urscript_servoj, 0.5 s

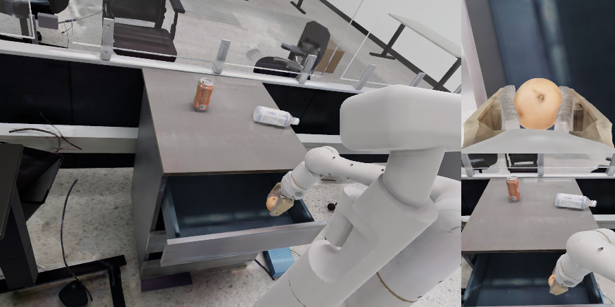R joints -28 4 56 111 8 57 -55, 335 -79 -93, 6 27 -96, 98 -20 0, 50. Camera -208 510 700, 65 -41 -64, -29 -91 29
servoj([-0.4803, 0.0709, 0.9722, 1.9432, 0.1438, 0.9947, -0.9581])
rq_move(183)

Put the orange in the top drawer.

servoj([-0.4666, 0.1106, 0.9838, 1.9919, 0.1089, 0.9267, -0.9378])
rq_move(245)
